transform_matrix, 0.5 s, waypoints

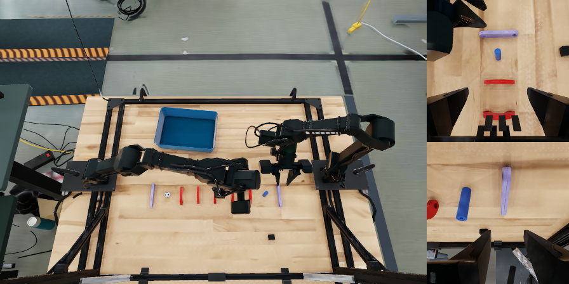R -45 -254 88, -64 0 -77, 0 -100 -1, 32. L -75 -116 123, 3 -50 -87, -100 1 -4, 79. Camera -289 18 1036, 40 -1 -92, -1 -100 1
right matrix: 0.767 0.004 -0.641 -0.045 0.007 -1.000 0.003 -0.254 -0.641 -0.007 -0.767 0.088; gripper: 0.032
left matrix: -0.026 -0.999 0.030 -0.075 -0.866 0.008 -0.500 -0.116 0.500 -0.039 -0.865 0.123; gripper: 0.079

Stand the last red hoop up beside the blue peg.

done
